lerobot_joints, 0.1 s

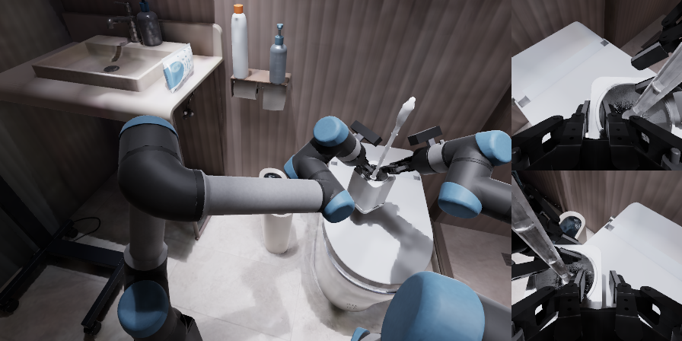R joints -198 -101 114 -126 -53 -53, 534 -226 668, 50 47 -73, 69 -73 0, 30. L joints -236 -74 94 -153 -81 -7, 549 -153 643, 51 -48 -72, -71 -71 -3, 14. Camera -196 -1 1234, 71 21 -67, 28 -96 0
{"right_j1.pos": -197.6, "right_j2.pos": -101.5, "right_j3.pos": 113.6, "right_j4.pos": -126.4, "right_j5.pos": -53.5, "right_j6.pos": -52.9, "right_grip.pos": 35, "left_j1.pos": -235.6, "left_j2.pos": -74.2, "left_j3.pos": 93.7, "left_j4.pos": -152.9, "left_j5.pos": -81.3, "left_j6.pos": -6.6, "left_grip.pos": 17}

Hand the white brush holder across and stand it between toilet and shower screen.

{"right_j1.pos": -195.3, "right_j2.pos": -98.5, "right_j3.pos": 114.9, "right_j4.pos": -132.3, "right_j5.pos": -54.4, "right_j6.pos": -50.2, "right_grip.pos": 35, "left_j1.pos": -235.6, "left_j2.pos": -74.2, "left_j3.pos": 93.8, "left_j4.pos": -152.9, "left_j5.pos": -81.3, "left_j6.pos": -6.6, "left_grip.pos": 0}
